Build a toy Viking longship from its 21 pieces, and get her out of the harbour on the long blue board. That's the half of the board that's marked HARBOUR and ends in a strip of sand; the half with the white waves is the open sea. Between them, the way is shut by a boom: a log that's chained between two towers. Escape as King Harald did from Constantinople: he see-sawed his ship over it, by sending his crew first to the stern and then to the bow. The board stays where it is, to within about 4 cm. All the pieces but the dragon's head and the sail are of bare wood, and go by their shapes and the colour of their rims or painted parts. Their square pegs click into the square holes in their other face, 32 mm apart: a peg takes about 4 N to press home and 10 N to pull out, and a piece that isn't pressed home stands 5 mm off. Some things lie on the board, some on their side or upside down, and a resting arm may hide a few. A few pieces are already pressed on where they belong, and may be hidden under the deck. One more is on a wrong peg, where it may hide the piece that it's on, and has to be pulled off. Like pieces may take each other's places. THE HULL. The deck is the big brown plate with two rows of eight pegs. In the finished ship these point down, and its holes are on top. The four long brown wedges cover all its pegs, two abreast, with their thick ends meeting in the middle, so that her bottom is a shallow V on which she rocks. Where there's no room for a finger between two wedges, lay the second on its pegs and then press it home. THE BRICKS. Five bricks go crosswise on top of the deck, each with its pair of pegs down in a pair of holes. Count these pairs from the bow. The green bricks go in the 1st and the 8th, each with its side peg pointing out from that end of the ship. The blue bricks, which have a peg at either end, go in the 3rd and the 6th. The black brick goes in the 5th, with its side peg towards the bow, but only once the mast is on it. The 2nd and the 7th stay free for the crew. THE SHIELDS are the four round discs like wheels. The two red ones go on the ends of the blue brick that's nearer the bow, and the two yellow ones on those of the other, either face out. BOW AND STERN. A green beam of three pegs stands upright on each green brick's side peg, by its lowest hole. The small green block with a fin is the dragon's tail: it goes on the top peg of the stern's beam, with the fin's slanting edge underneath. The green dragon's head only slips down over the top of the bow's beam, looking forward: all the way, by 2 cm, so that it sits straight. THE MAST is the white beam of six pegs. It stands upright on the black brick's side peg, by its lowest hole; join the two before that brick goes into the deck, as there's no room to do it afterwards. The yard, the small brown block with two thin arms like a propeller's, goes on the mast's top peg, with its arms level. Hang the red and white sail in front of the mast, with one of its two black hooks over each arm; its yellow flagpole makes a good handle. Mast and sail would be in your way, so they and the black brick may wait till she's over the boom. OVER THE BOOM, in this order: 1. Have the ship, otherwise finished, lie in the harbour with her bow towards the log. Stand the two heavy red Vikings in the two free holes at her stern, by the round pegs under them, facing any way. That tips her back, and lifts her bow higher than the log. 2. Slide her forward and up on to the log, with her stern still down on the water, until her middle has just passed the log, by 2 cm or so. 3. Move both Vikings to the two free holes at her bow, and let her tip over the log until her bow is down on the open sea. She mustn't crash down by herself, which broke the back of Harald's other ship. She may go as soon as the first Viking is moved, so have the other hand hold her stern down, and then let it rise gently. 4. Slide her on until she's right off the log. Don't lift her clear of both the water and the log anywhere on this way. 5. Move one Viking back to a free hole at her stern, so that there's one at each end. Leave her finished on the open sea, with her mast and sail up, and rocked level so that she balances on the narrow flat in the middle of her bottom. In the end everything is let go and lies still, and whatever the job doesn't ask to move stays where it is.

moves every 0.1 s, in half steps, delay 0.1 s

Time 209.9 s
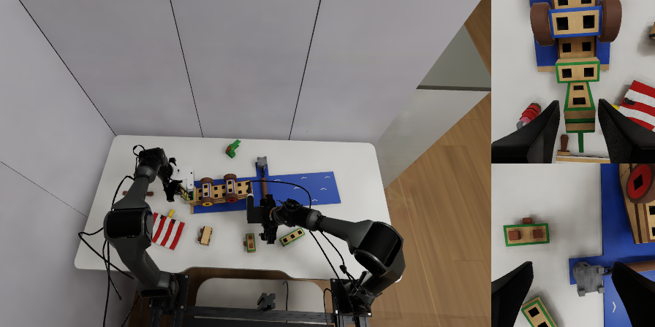C561 R513754324473595515499485599087 L439747355514599502506501400041

R470546425473488492500
R479532460486492495500
R483516483494496500500
R488504495
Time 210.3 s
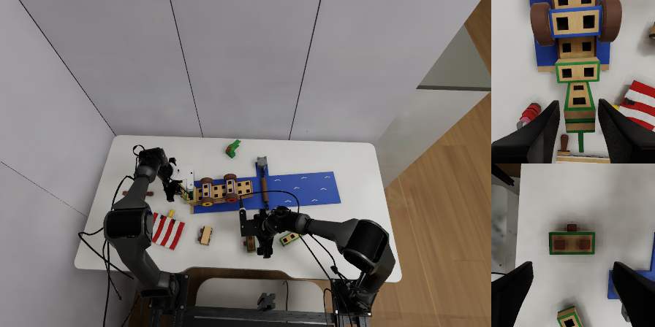C561 R511761312478597499493499600087 L439747356514599502506501400041

R489500498
R490502499
R490502499
R492500500
